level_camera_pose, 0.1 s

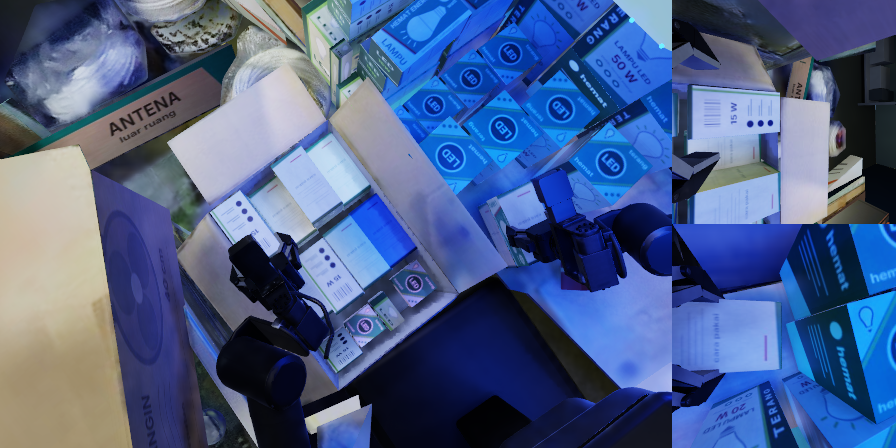R 358 1048 97, -14 94 31, 91 0 41, 63. L -135 1014 43, -39 77 51, 80 0 60, 83. Camera 1175, 0 100 9, 100 0 0
R590762274486594531591500541063 L466754261461577551580500560083

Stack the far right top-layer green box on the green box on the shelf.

R589762274486594531591501541093 L466754261461577551580500560084
